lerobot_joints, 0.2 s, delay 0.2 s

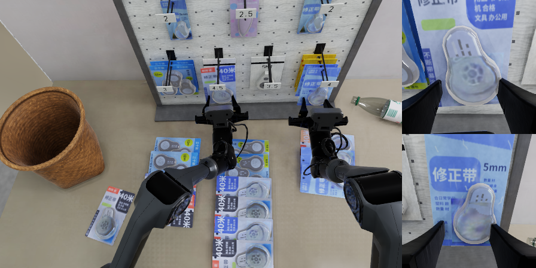R joints 15 130 -61 13 -60 -5, 553 -222 136, 100 2 -6, 2 -100 -1, 56. L joints -36 139 -88 -51 -57 34, 568 64 130, 100 8 -3, 8 -100 2, 69. Camera 4 -2 927, 48 13 -87, 8 -99 -11
{"right_j1.pos": 15.4, "right_j2.pos": 130.3, "right_j3.pos": -60.7, "right_j4.pos": 13.3, "right_j5.pos": -60.2, "right_j6.pos": -5.2, "right_grip.pos": 57, "left_j1.pos": -36.2, "left_j2.pos": 139.0, "left_j3.pos": -87.7, "left_j4.pos": -51.4, "left_j5.pos": -56.8, "left_j6.pos": 33.8, "left_grip.pos": 69}

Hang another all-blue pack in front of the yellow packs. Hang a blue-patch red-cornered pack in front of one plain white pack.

{"right_j1.pos": 15.2, "right_j2.pos": 131.0, "right_j3.pos": -60.7, "right_j4.pos": 12.4, "right_j5.pos": -60.4, "right_j6.pos": -5.4, "right_grip.pos": 15, "left_j1.pos": -35.9, "left_j2.pos": 140.4, "left_j3.pos": -89.3, "left_j4.pos": -51.4, "left_j5.pos": -56.6, "left_j6.pos": 35.2, "left_grip.pos": 28}
